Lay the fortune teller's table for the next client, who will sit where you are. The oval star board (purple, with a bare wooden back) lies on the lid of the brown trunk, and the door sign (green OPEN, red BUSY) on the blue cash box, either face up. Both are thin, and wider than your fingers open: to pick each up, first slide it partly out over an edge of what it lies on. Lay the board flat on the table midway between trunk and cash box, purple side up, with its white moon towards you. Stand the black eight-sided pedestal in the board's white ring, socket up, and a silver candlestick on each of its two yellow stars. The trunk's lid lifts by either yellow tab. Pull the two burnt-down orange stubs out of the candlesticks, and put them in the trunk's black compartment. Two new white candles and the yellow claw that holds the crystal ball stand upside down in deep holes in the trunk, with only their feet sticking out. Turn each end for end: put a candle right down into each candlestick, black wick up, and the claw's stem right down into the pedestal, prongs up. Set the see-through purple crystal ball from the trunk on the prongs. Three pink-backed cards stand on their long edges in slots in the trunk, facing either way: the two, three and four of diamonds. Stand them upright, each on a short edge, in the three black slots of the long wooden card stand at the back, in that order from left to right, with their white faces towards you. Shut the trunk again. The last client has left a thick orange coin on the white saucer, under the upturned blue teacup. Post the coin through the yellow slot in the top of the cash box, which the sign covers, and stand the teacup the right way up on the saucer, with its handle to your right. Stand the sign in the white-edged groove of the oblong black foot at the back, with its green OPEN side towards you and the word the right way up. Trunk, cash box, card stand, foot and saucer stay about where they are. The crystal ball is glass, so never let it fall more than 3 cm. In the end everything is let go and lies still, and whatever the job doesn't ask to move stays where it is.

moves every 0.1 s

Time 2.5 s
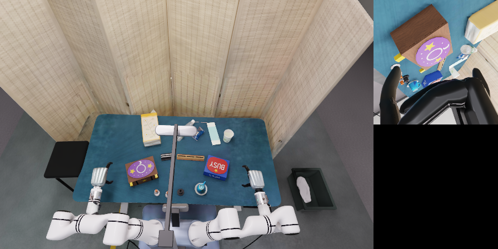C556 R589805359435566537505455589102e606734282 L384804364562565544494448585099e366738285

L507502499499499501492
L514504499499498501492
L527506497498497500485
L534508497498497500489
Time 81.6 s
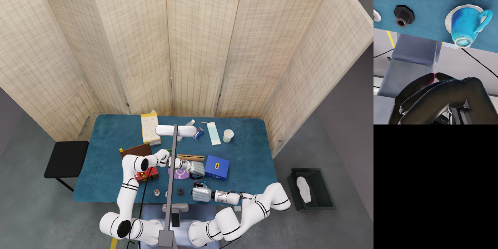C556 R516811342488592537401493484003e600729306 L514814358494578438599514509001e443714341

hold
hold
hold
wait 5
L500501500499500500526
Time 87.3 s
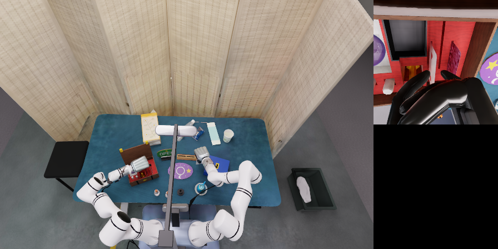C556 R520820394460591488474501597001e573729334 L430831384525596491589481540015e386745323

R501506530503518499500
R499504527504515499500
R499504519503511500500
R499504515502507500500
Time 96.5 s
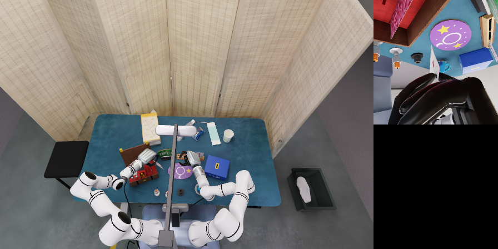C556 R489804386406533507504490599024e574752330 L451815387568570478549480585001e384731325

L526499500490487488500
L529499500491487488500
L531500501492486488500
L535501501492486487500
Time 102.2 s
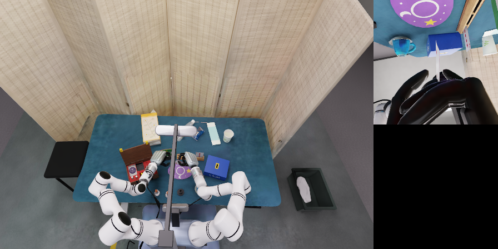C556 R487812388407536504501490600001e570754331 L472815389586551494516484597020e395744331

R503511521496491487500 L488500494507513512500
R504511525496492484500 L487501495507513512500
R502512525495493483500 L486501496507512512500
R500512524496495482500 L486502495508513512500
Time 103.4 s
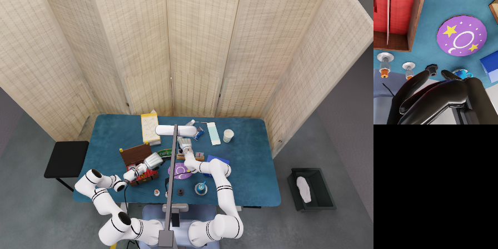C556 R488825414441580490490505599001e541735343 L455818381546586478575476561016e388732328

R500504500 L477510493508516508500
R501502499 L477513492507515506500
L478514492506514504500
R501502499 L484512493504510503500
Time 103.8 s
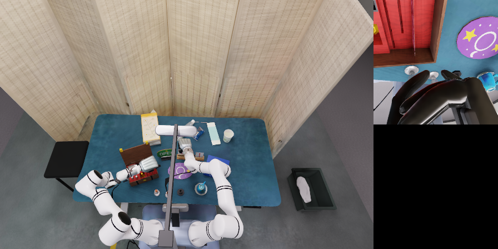C556 R488826414441580490490505599001e541735343 L447823378535591478587477543016e388735328

L489511496503507502500
L492511496501505501500
L493511496501504501500
L495509497501503501500
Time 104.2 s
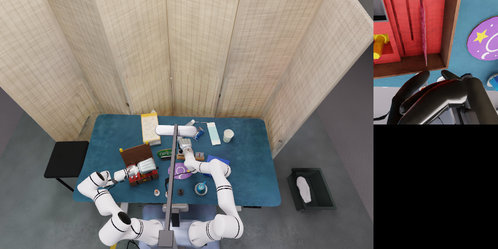C556 R488826413441580490490505599001e541735343 L444827377532592478590478536016e389739328

L496508497500503500500
L497506498
L498506498
L499507498
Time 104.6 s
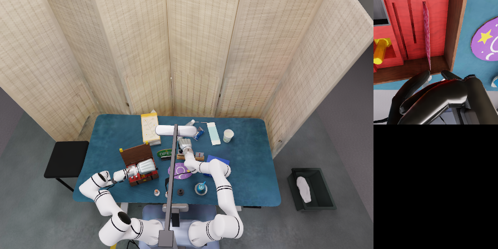C556 R488826413441580490490506599001e541736343 L443829376531592478591477534016e390742328

L499508498
L499505499
L499502499
hold
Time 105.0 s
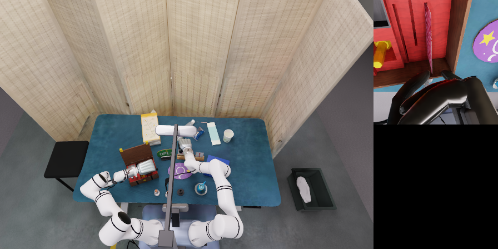C556 R488826413441580489490506599001e541736343 L443830376531592478591477534016e390744327

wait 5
R500501500
R500502500
R500504500498500500500
R499505500
R498504500498500500500
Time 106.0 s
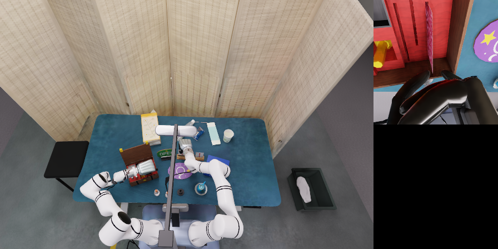C556 R489828413441580488490508599001e541736342 L443830376531592478591477534016e390744327

R497503499
R499502500
R499502500
R499502501
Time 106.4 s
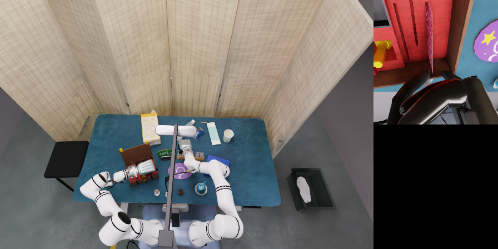C556 R488829413441580487490509599001e540737342 L443830376531592478591477534016e390744327

R500502501
R500503500
R500503500
R500504500
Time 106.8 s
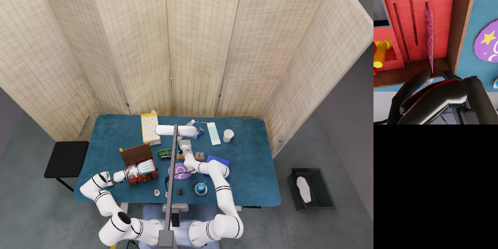C556 R488830413441580487490508599001e540738342 L443830376531592478591477534016e390744327

R500505501
R500506501
R500507501
R500506501
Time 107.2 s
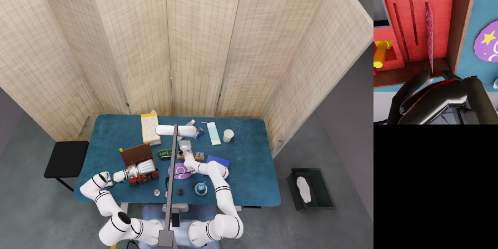C556 R488832413441580487490509599001e539740342 L443830376531592478591477534016e390744327

R500503501
hold
hold
hold
R500500500500500500531
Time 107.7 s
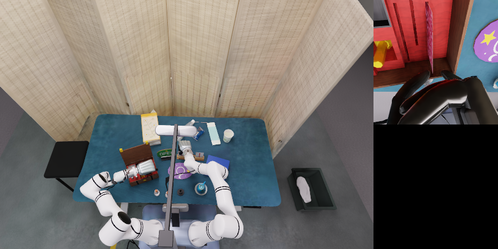C556 R488833414441580487490509599004e539741342 L443830376531592478591477534016e390744327

R500500500500500500531
R500500500500500500520
R500500500500500500505
hold
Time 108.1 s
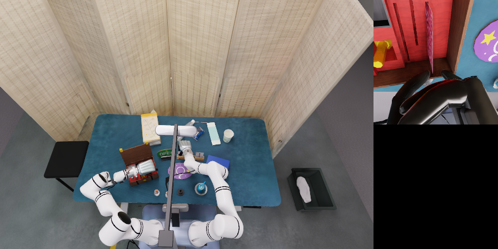C556 R488833414441580487490509599024e539740342 L443830376531592478591478534016e390744327

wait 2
R500495500 L500503500501501500500
R500490500 L500506499
R500485501 L500508498
R499484501 L500507499
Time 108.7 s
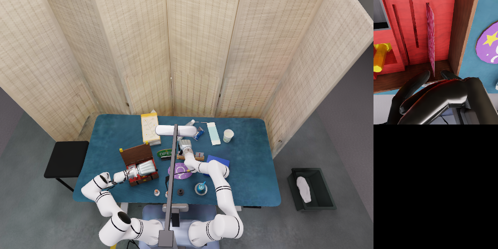C556 R488829414441580487490509599024e540737342 L442833376531592478591477533016e391747327

R499486500 L500507500
R499488500 L501506500
R499490500 L501505499500501501500
R499494500 L500502500
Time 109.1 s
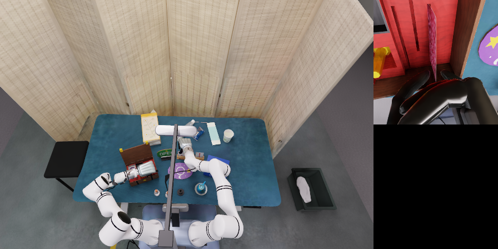C556 R489825414441580487490509599024e540734343 L442835375530593478592478533016e391749326

R498494500 L500502500
R498493500 L501503501
R499491500 L501504500
R499493500 L500503500
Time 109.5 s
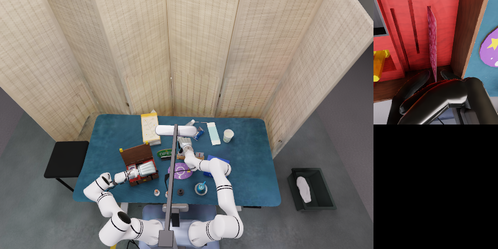C556 R489823414441580487490509599024e541732343 L443836376530593478592478533016e392750326

R499496500 L500501500500500500487
R498498500 L500501500500500500487
R498499499
hold
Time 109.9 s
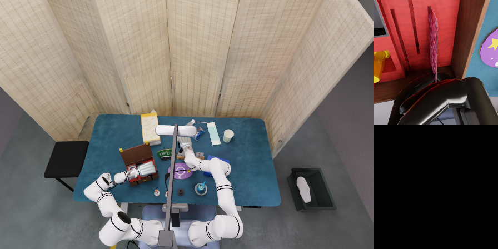C556 R488822414441580487490509599024e541731343 L443836376530593478592478533002e392751326

hold
hold
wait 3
R499498497502500502500 L500496500
R499497494504500504500 L500492500
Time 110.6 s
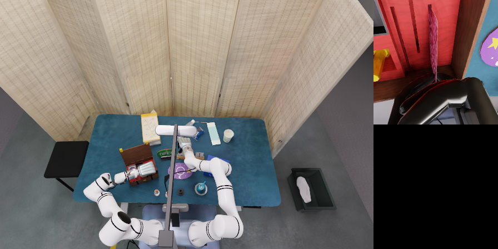C556 R487822412440579488490507599024e543732343 L443836375530593477592478533001e392749326

R499494488508500508500 L500484501
R499490484512500510500 L500478502
R498488479514497511500 L500470502
R497486476514495512500 L500466502
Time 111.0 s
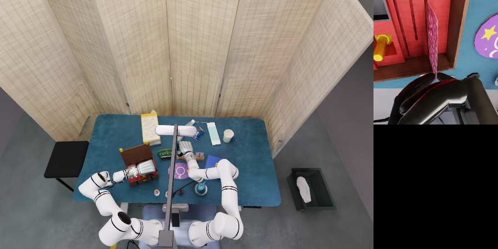C556 R486817405428569499488489599024e553739341 L443827374530593477592478533001e389740328

R496486473513492512500 L501469500504504501500
R496485471512490511500 L503475498507508502500
R496485469509487509500 L507484493509511502500
R495484468506484507500 L508490491512513502500
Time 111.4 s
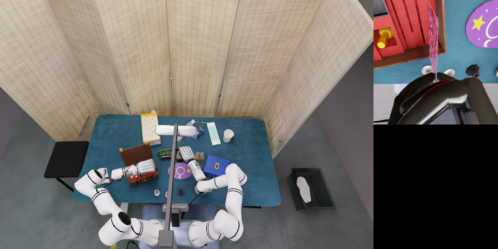C556 R483810393418557495475472593024e564745337 L444819373525596484596478519001e388733329

R499491482503490503500 L505495494507508501500
R499492483501489502500 L506495494507508501500
R496489476499484504500 L508495492510512502500
R497488474497481502500 L510494489512515501500
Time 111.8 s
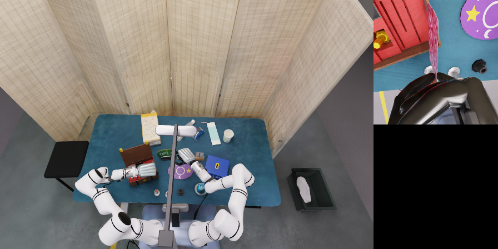C556 R481805384417551479460470587024e571740335 L447817369521598493598479501001e389733329

R497490476496481501500 L510494489512515501500
R498490479494481500500 L511494488512515500500
R499492480493481499500 L511493488512515499500
R499493483493481499500 L512493487512514499500
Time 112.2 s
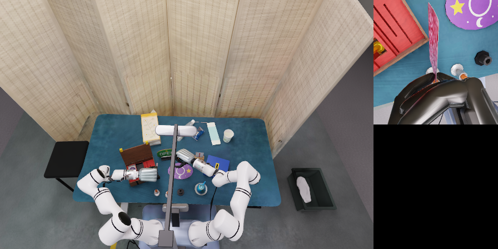C556 R480799376424544452439477576024e573730335 L451815365520598507596481477001e390734330

R498494483493482499500 L513492486512515498500
R497498483495485498500 L514491484511515497500
R495500482495487498500 L514491485510515497500
R495503486496492499500 L515491483510516496500
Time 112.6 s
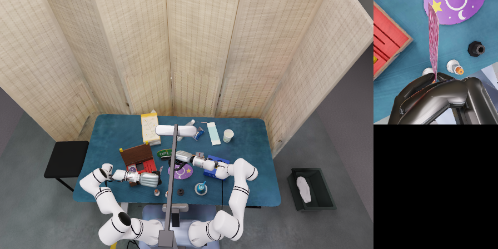C556 R478797369435539435426484565024e569725337 L456812358526595517588484455001e392735331

R496504491500496499500 L515491484509515495500
R498504494 L511494489505509496500
R500503497 L509495492503507497500
R501502499 L508495492503507497500
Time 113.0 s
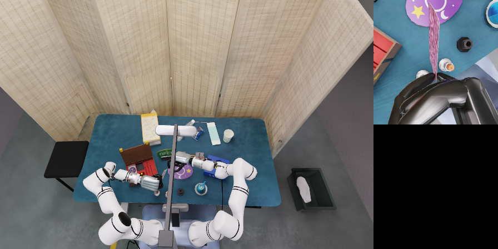C556 R477798367437539433424484563024e568726337 L460810353533592520580483442001e395738333

L509494492503507497500
L507495493503505498500
L506496495502505498500
L504497497501503499500
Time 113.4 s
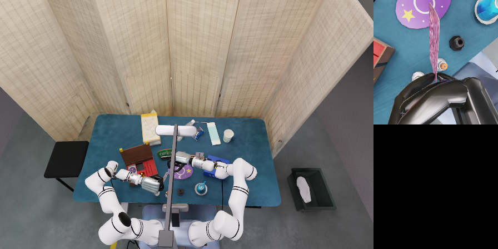C556 R477798367437539433424485563024e568726337 L462808350537591520575483436001e396739333

L504497498501503498500
L505497496501503498500
L506497495502504498500
L504497496501503499500
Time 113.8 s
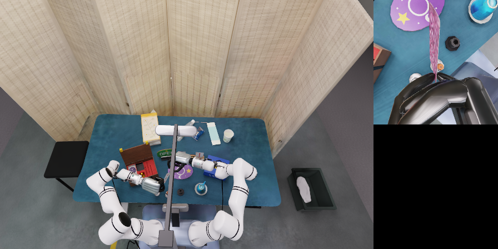C556 R477798367437539433424485563025e568726337 L464808349540590520572483433001e397739334

L502498498
L501498500
L501498501
hold
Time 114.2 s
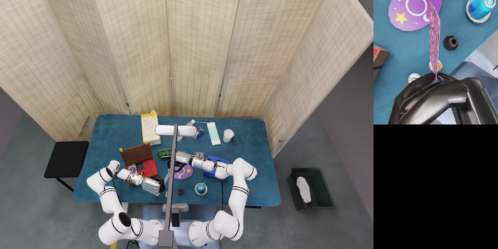C556 R477798367437539433424485563025e568726337 L464807349540589519571482432001e398739334

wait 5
R499501499499501500500
R498502497
R495504493499502499500
R493504491500503499500
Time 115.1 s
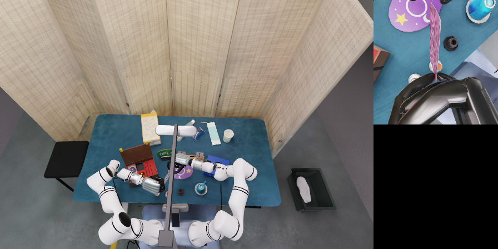C556 R476800365436540434425486565025e569726337 L464807349540589519571482432001e398739334

R495502493
R496501496
R495502496
R494502495
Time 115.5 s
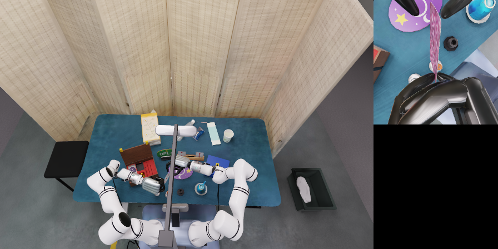C556 R475802363435540435426487566025e570728337 L464807349540589519571482432001e398739334

R495501495
R495501495
R496501496
R497500498499500501472
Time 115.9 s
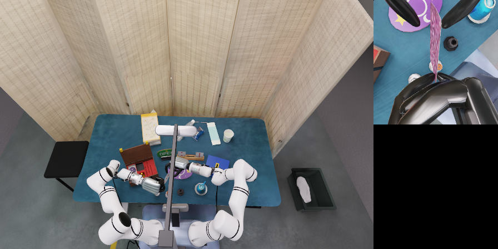C556 R473803361435539435426487566018e570729337 L464807349540589519571482432001e398739334

R498499499500500501472
R499499500500500500493
R499498501
R499498501
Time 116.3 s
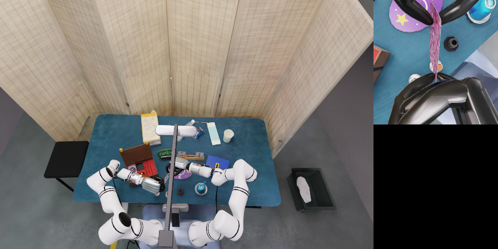C556 R473803361435539435426487566001e570729337 L464807349540589519572483432001e398739334

R499498501
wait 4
L500500499500500500526
L500500499500500500526
L500501499500500500518
